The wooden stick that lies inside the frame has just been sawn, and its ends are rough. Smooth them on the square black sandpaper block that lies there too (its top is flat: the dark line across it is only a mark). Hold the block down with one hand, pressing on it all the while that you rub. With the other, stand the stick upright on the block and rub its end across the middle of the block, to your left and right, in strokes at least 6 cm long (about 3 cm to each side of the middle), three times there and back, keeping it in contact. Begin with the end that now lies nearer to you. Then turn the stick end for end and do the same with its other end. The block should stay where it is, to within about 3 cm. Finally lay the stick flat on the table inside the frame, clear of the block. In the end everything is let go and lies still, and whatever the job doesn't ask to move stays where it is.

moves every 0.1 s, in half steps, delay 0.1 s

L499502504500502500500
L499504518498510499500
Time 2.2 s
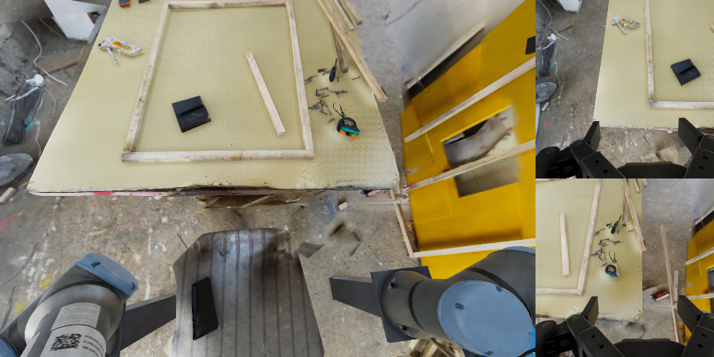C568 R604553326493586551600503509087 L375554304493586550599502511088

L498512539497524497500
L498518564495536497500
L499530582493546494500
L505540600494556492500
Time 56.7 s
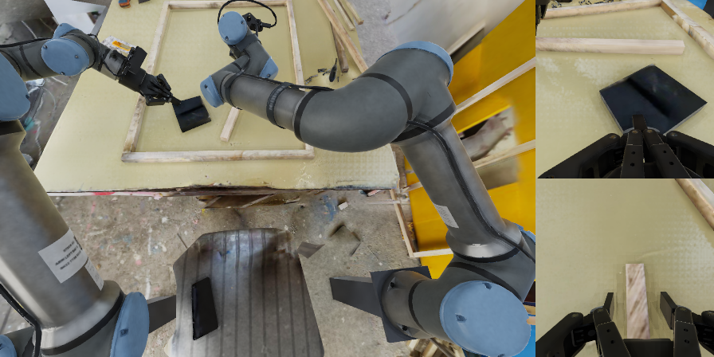C568 R493665441516582555597497476055 L430659383577563488489494401000

R499508498
R498506499
R498508499
R498510499
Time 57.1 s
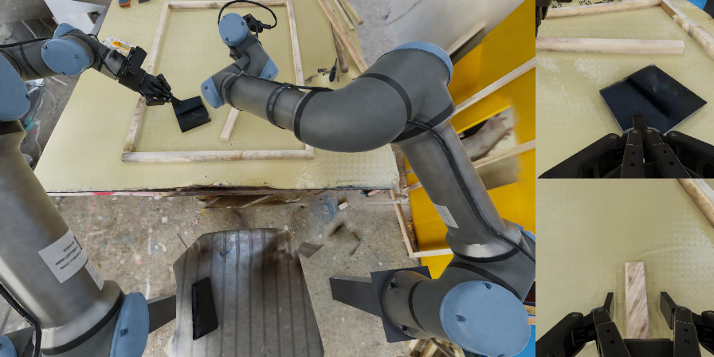C568 R493666441516582555597497476055 L430659383577563488489494401000

R498510499
R498508499
R498506499
R498504499
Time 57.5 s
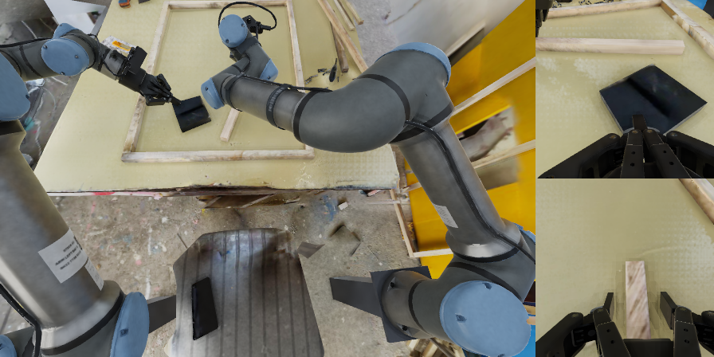C568 R493667441516582555597497476055 L430659383577563488489494401000

hold
hold
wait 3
R500500500500498500460
R500500500500498500460
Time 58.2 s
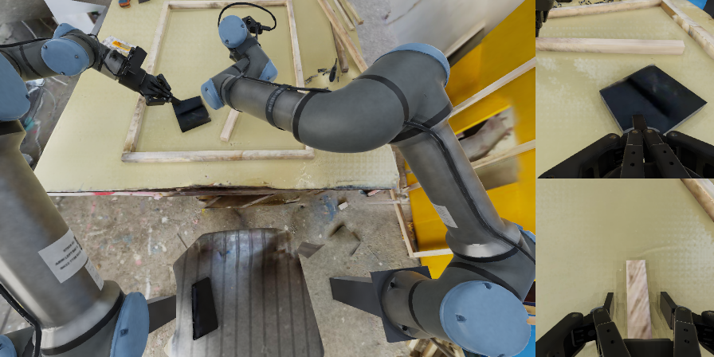C568 R493667441516582555597497476054 L430659383577563488489494401000

R500500500500500500460
R502500501500500500462
R502500501500500500475
R500500500500500500475
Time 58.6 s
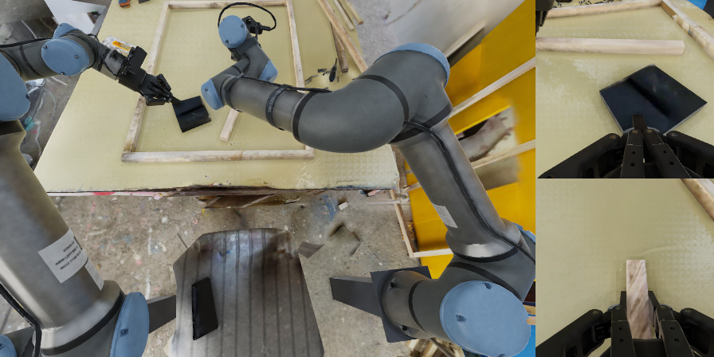C568 R492667441516582555597497477025 L430659383577563488489494401000

R500494500500500500475
R500488500
R500478500498490493490
R498468499497480487490
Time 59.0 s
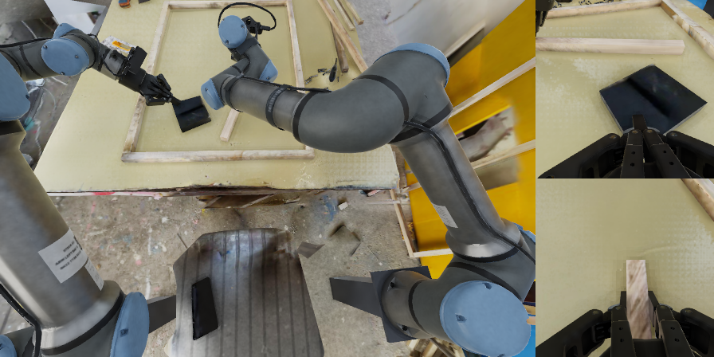C568 R493667441516582555597496477025 L430659383577563488489494401000

R496460499495470480490
R496460499495468478490
R497462497494466478490
R495460497494464478490
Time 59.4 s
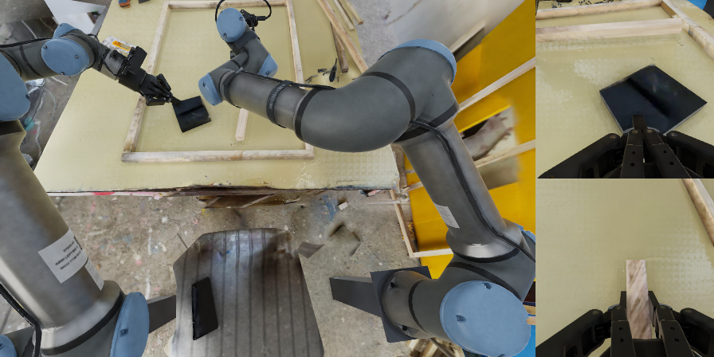C568 R492662441516582555599484495025 L430659383577563488489494401000

R493460496494464478490
R493462494494464476490
R491464494494466478490
R491462494494464478490
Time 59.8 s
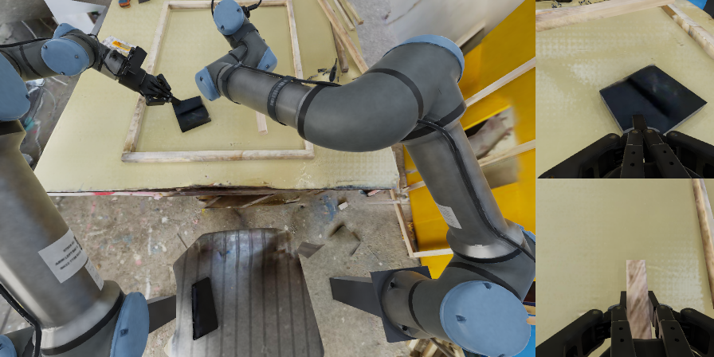C568 R491656440516582555593469518025 L430659383577563488489494401000

R491462494494464478490
R493460494494464478490
R495474495492452469490
R498484499490440460490
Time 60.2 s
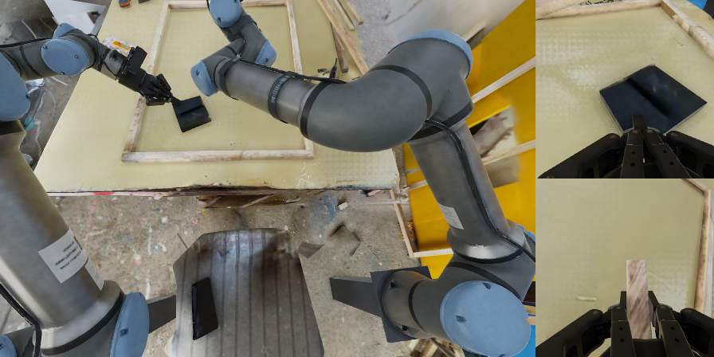C568 R490651439516582555581457541025 L430659383577563488489494401000

R498492501485420446490
R499492502483410438490
R500494500482400433490
R500498500482400433490
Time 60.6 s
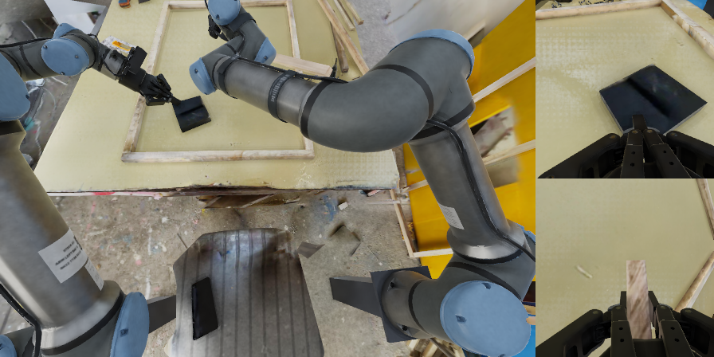C568 R490650439516582555532443575025 L430659383577563488489494401000

R500498500481400433490
R499492502480402435490
R500494500482412442490
R500494500487424449490
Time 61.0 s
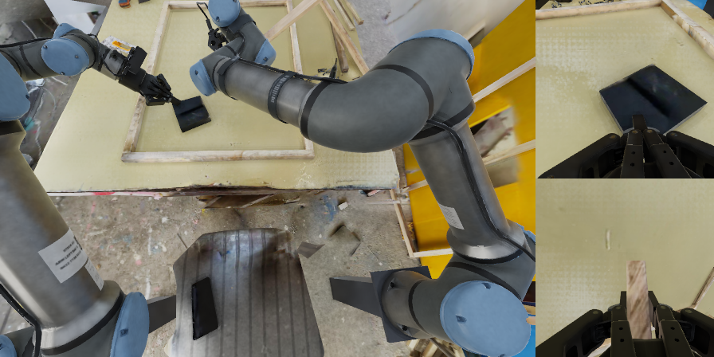C568 R489650439516582555458455579025 L430659383577563488489494401000

R502492501493456471490
R501490502497482489490
R500492500
R499492502
